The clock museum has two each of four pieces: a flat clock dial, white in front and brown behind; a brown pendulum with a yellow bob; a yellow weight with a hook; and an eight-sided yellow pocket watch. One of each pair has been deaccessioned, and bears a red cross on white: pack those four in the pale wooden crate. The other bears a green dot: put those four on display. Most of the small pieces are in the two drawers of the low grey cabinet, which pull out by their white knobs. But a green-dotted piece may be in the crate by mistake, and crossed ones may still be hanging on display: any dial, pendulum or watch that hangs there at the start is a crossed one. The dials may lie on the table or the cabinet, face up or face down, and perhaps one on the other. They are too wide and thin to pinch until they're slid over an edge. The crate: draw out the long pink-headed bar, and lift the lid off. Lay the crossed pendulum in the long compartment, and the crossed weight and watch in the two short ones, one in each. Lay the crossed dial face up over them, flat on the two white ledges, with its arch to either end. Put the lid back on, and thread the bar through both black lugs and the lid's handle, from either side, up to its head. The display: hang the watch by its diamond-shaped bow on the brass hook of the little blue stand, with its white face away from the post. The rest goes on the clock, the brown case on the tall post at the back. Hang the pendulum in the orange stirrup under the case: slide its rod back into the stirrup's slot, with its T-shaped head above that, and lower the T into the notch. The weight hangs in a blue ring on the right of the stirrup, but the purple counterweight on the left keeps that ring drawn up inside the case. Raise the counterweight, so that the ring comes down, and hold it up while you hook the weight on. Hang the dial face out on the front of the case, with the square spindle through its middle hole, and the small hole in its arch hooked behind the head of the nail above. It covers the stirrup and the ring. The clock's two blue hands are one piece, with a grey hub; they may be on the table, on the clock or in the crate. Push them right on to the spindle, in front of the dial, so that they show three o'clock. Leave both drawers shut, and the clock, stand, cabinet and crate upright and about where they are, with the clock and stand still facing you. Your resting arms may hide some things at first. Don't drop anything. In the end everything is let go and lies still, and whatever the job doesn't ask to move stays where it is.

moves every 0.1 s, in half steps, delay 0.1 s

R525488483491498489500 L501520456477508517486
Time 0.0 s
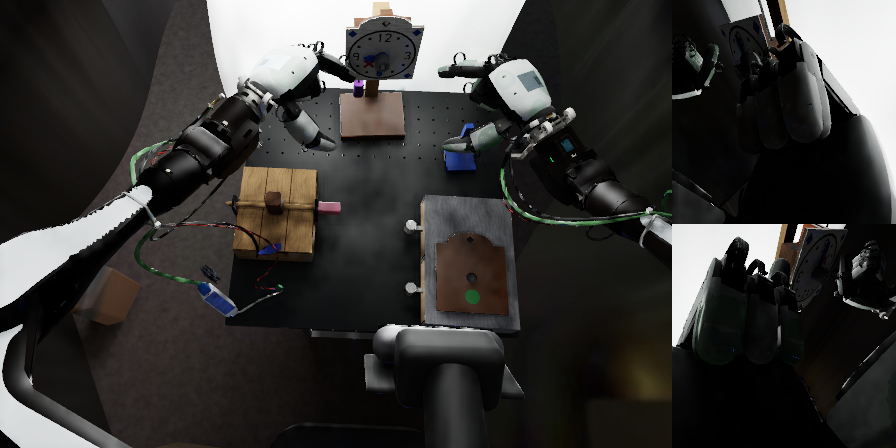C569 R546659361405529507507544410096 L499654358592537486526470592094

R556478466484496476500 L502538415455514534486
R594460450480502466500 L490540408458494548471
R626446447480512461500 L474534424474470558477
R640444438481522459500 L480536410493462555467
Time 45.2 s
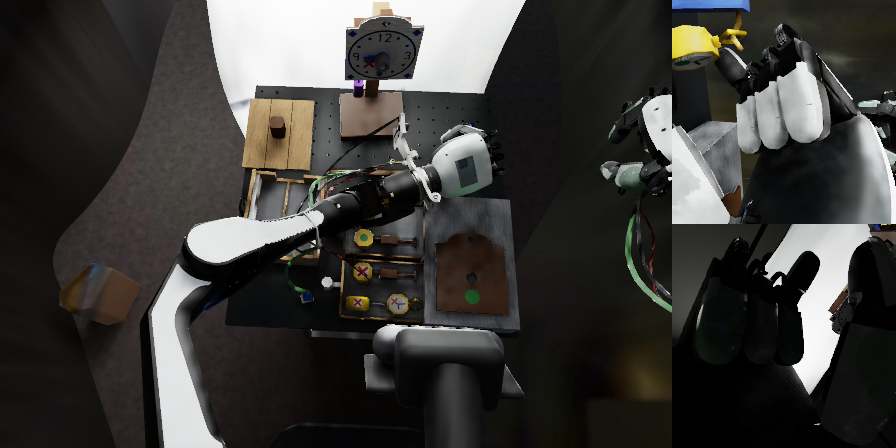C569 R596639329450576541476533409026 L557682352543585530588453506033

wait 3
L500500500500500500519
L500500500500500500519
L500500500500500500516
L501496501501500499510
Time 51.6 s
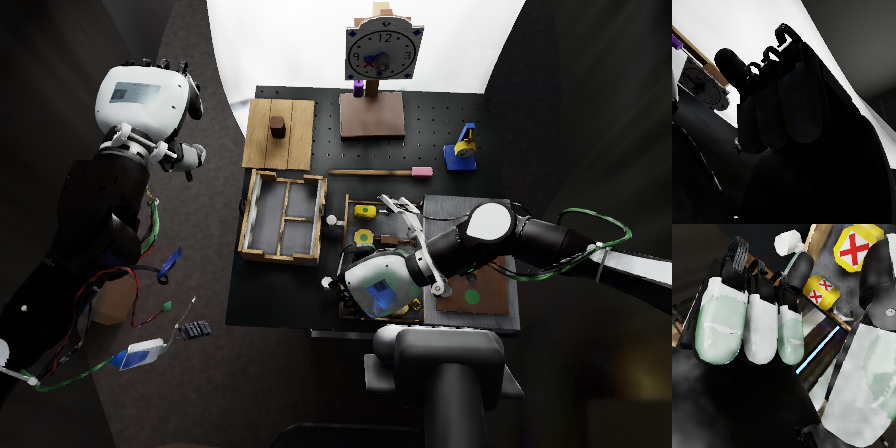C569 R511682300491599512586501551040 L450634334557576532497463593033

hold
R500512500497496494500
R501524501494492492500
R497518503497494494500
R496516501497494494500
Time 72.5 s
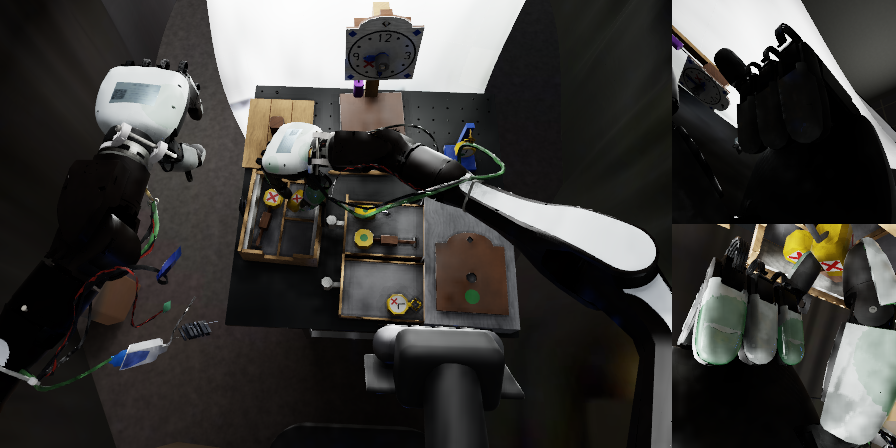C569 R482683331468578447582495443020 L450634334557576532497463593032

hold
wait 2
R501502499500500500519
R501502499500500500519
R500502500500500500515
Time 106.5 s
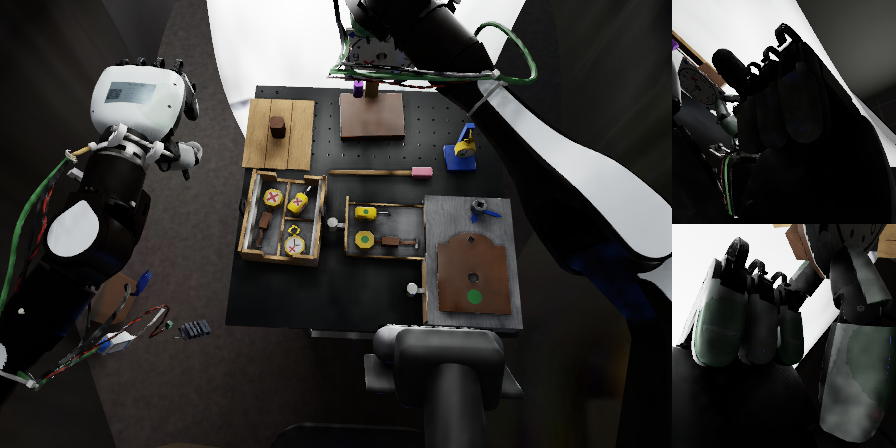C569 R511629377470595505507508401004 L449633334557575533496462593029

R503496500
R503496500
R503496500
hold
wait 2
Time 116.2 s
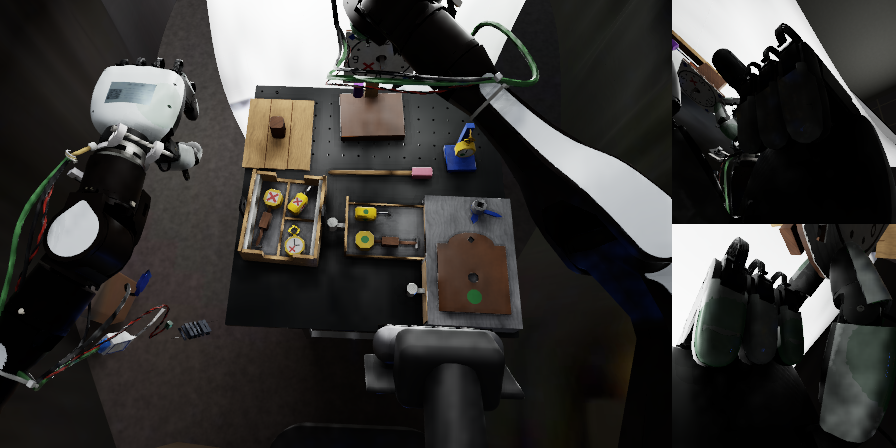C569 R511628374471595506506508400004 L449633334557575533496462593029

R501500490
R501502490
R501502490
R500500494
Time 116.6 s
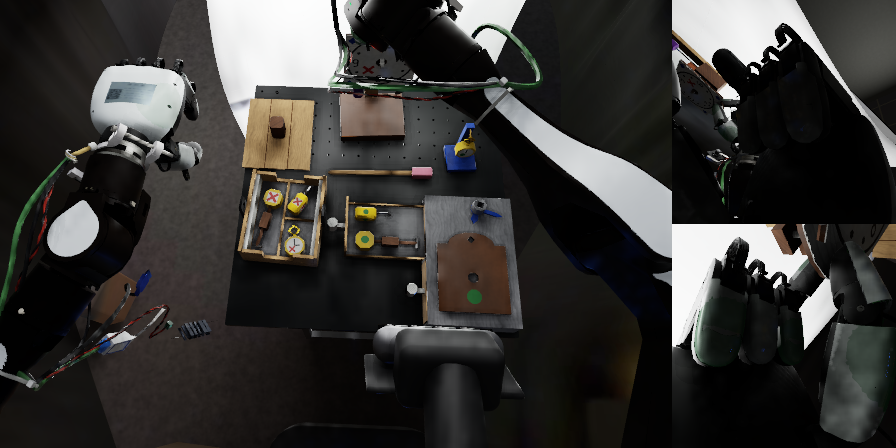C569 R511628372471595506506508400004 L449633334557575533496462593029

hold
hold
hold
R503502489 L516500504493506479500
R503502477 L531498505487512456500
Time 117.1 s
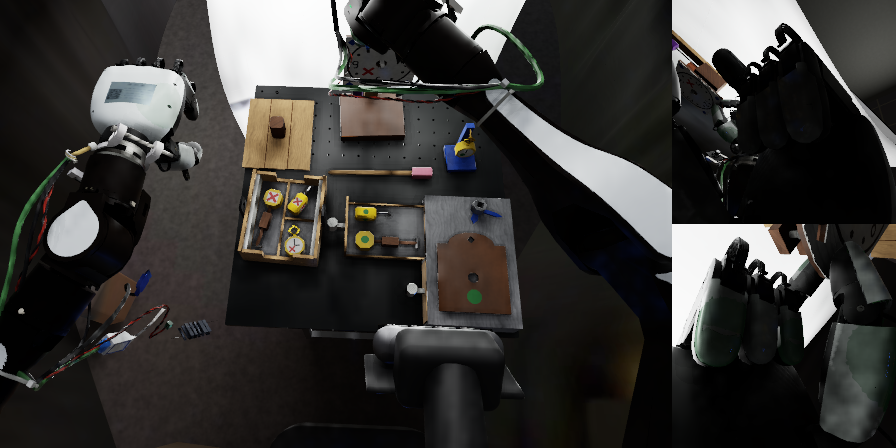C569 R511628372471595506505508400004 L450634334560574531496464593029

R507486465494504506499 L547496507478518439500
R512468459489508514499 L557504502468522432500
R524430459478520531499 L566502504467530428500
R537400460468530544499 L566510504466534430500
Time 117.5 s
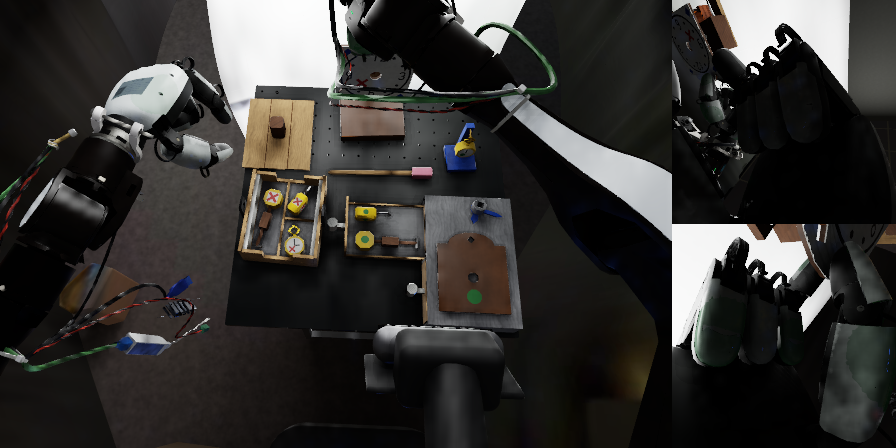C569 R509624364463593501503502400004 L462633333591541511496483598029

R545382466465536550499 L560506522468520435500
R545376469464536551499 L557498542471502438500
R535406476472528540499 L568500536471498432500
R524432481479520530499 L581514518471504429500
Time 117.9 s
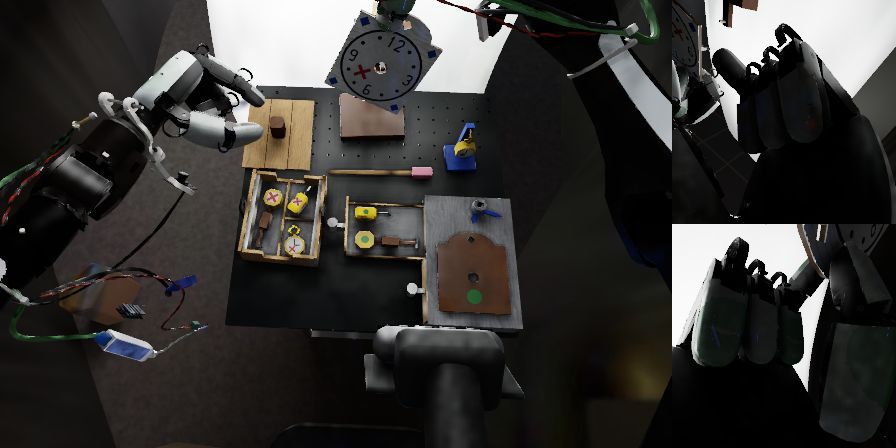C569 R515604356435575492485477404004 L473628338599489501499502600029

R510470490489510514499 L583524507473504428500
R503492494494504506499 L585526502474500427500
L582524499475494425500
R499506499 L582522497475492422500
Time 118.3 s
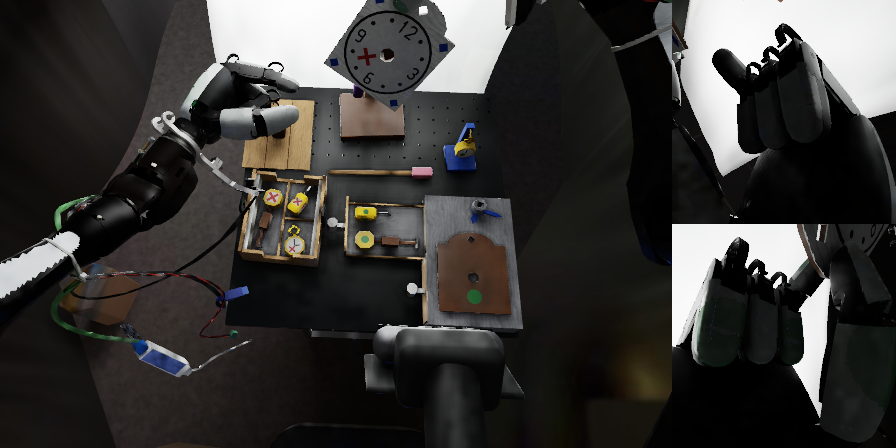C569 R518597355427568492482469407004 L484627343580441510500518598029

R500506500 L585522491475490422500
R501506499 L586522490474488421500
R501504499 L585518488473486422500
R500504500 L588514488474486424500
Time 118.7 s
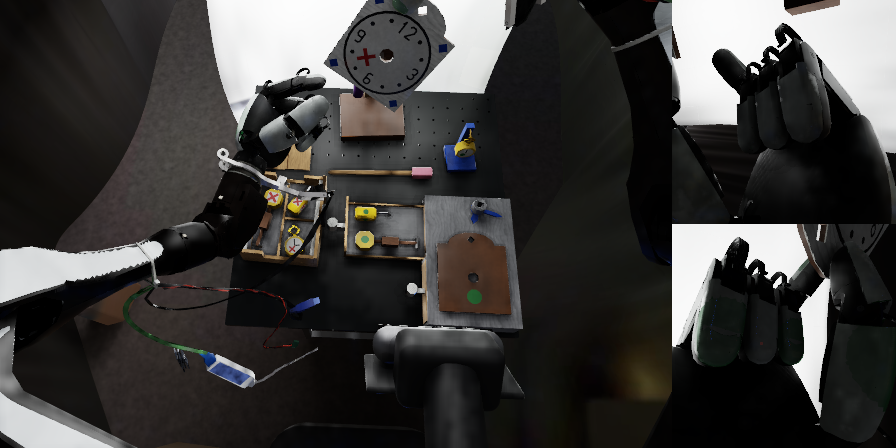C569 R518597355427568491482469407004 L494628345536412530500532595029

L578506487481490439500
L566504487487494456500
L544504490490498476500
L524500493497502492500
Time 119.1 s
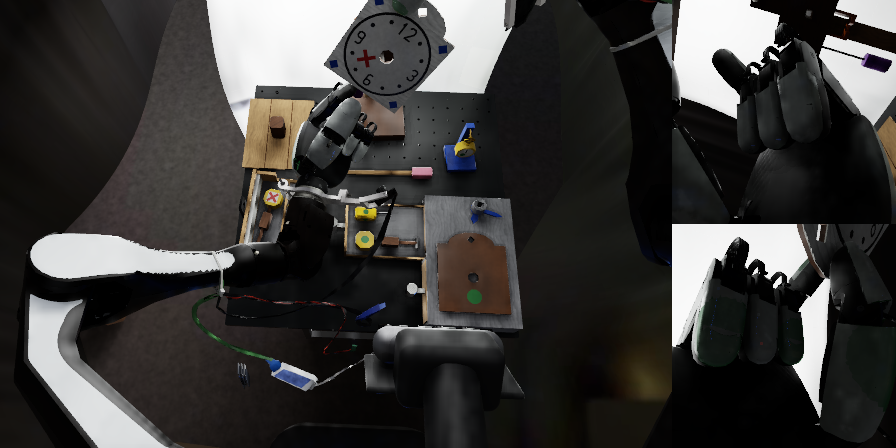C569 R518598355427568491482468407004 L505629344500410543506542590029

L508498497
hold
hold
L504488501
L509478503500500497500
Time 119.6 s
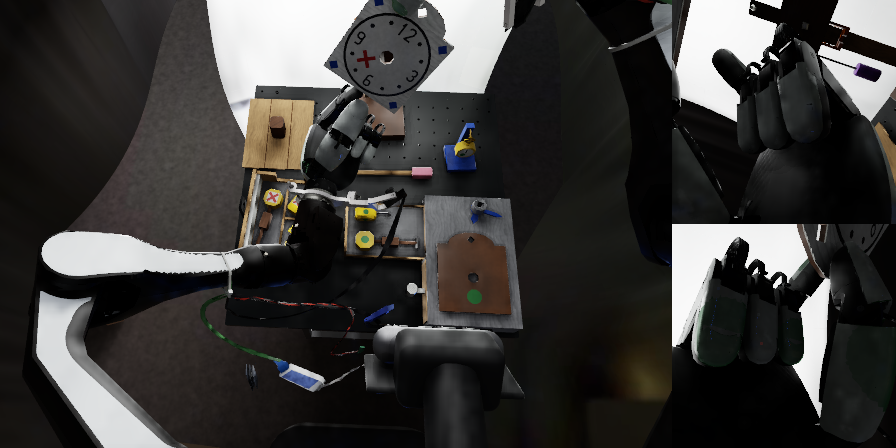C569 R518598355427568491482468407004 L506629344498410543507543590029

L511468506
L514464506
L510468504
L506476503500500497500
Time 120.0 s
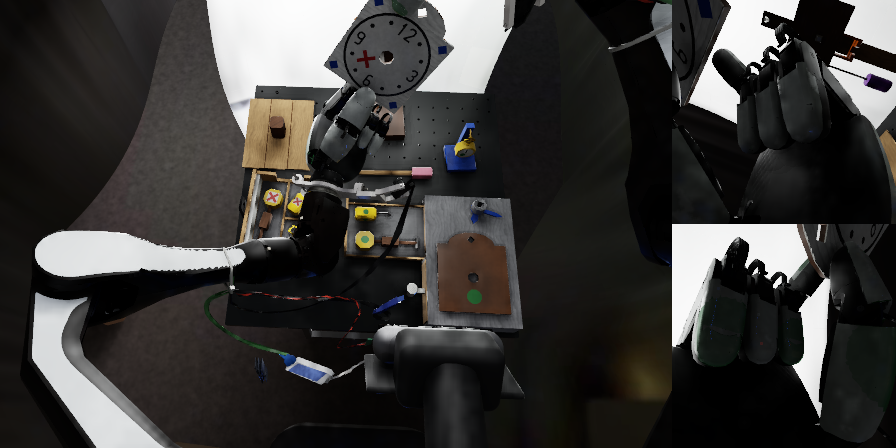C569 R518598355427568491482468407004 L508623345497410543507543590029

L501488501500500497469
L503496500500500497469
L501500499500500500482
hold
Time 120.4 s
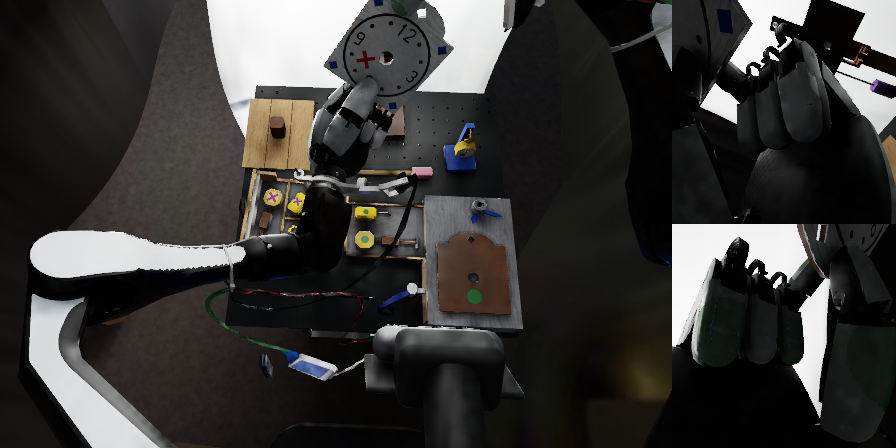C569 R517598354427568491482468407004 L509621345496410543507542590004

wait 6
R500500500500500500520
R500500500500500500520
R500500500500500500513
R501500499499500499509
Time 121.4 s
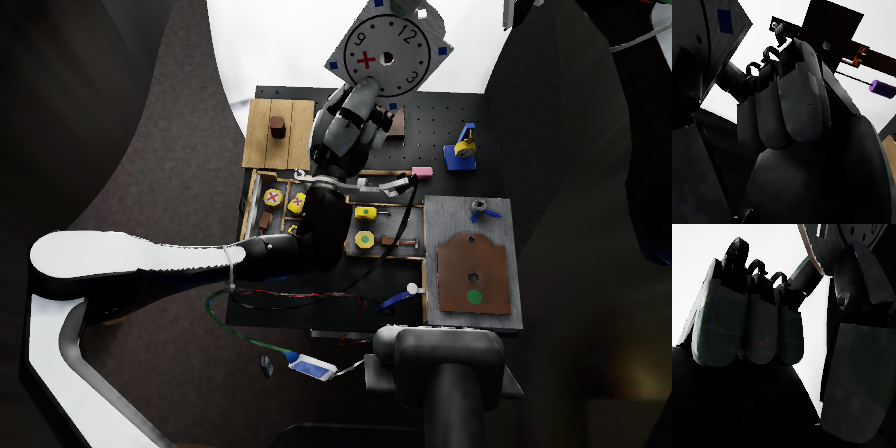C569 R517598355427568491482468407010 L509621345496410543507543590004

R501500499499500499507
R501500499500500500506
R501500499500500500505
hold
